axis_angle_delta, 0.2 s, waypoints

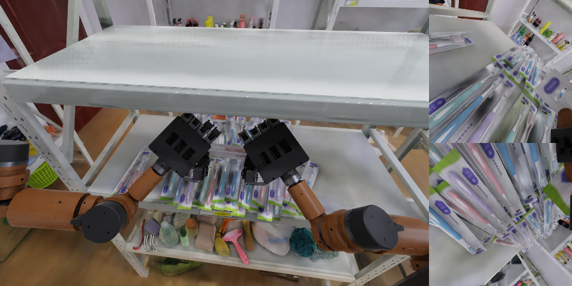R 568 -174 138, 61 -8 -79, -76 19 -62, 0, tips -98 -84 138, -95 -108 133, -45 -73 87, -37 -90 44, -18 -109 36. L 601 -27 143, 64 -22 -74, 71 -20 68, 36, tips -98 76 147, -94 113 147, -70 129 145, -36 90 43, -18 109 35. Base. Head -6 42. Camera 94 -6 605, 74 -7 -67, -10 -99 -1

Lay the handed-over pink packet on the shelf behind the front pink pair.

right position: 0.0 0.0 0.0; thumb: 0.0 0.1 0.1; index: 0.0 0.0 0.1; middle: 0.0 0.0 0.0; ring: 0.0 0.0 0.0; little: 0.0 0.0 0.0
left position: 0.2 0.0 -0.1; rotation: -0.45 0.88 -0.13 0.1; gripper: 2.7; thumb: 0.0 0.2 -0.2; index: 0.3 -0.5 -0.2; middle: 0.5 -0.7 -0.2; ring: 0.0 0.0 0.0; little: 0.0 0.0 -0.1
base: 0.0 0.0 0.0
